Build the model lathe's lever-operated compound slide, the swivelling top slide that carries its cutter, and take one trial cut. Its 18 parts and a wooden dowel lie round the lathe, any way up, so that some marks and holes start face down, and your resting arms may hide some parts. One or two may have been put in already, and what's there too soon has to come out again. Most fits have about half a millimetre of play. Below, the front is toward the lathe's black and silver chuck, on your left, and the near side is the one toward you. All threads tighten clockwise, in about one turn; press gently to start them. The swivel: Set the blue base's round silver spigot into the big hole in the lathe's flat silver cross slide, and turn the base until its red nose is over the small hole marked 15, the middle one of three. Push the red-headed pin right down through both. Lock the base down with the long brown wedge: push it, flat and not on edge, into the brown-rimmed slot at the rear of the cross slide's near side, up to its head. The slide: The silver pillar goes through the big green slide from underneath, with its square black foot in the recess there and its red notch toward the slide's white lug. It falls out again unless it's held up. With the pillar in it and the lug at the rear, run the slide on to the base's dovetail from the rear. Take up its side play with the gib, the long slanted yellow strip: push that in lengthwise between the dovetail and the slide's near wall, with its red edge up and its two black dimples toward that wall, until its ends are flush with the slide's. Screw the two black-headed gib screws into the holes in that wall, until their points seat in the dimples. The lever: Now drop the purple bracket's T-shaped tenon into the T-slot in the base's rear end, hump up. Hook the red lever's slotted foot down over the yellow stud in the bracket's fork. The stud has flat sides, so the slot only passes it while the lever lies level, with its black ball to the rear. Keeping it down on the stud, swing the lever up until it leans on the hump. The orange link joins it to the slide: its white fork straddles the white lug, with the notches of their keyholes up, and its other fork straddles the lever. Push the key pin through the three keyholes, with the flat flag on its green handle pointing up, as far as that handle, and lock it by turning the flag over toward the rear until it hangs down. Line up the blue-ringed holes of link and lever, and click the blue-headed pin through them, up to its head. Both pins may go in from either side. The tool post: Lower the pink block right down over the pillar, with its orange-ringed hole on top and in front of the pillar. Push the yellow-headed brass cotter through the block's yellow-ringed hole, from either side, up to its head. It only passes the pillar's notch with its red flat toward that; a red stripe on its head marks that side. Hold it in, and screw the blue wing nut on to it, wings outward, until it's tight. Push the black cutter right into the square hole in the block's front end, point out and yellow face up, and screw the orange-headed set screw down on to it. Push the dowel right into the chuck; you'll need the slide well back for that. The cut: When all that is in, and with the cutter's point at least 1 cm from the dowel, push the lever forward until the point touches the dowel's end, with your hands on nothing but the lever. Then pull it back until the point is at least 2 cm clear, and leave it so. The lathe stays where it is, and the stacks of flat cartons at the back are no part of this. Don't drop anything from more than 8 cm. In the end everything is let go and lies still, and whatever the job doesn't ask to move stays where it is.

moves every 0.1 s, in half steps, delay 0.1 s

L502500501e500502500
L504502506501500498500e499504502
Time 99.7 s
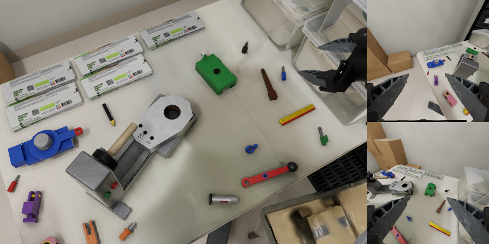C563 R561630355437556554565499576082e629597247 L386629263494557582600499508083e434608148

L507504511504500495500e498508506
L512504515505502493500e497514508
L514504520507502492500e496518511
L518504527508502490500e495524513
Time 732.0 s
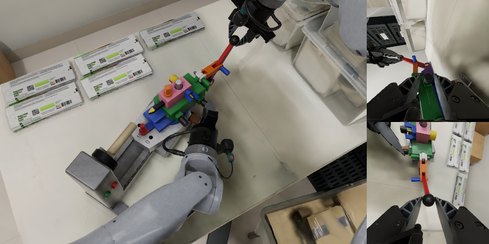C563 R527656390466594505440475576027e558563318 L511676356514522596478596481028e444639247

L506498451494500504500
L498498440490500509500
L476490441489500513500e457492477
L465490448489500513500e456492470
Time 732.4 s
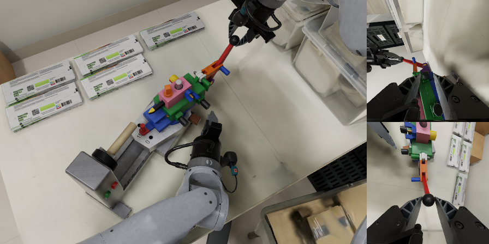C563 R527656390466594505440475576027e558563318 L512676346513527595474594477028e440638245

L460492456490498509500
L476494477496500505500
L481494483496500505500
L478496479495500507500e483506475
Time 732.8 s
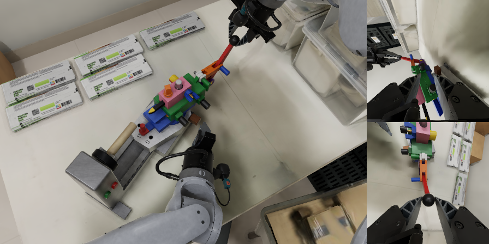C563 R527656390466594505440475576027e558563318 L506675338511534593468590471028e433636241

L478494479496500505500e486512468
L479502482495498502500
L485498488497498503500
L486496491
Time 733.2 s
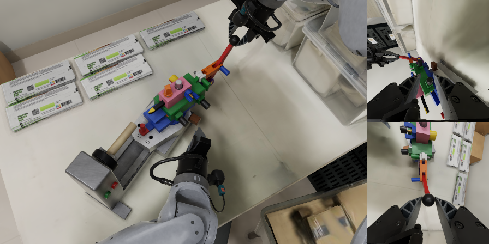C563 R527656390466594505440475576027e558563318 L503674334510537592465588469028e430637237

L488498492499500504500e498516474
L488500492e502520469
L489504490496498501500
L490500492
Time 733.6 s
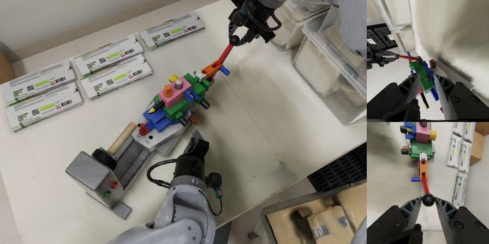C563 R527656390466594505440475576027e558563318 L501674332510538592463587468028e430638233

L491496495e500510481
L492498499e504512482
L494504498
L496502501
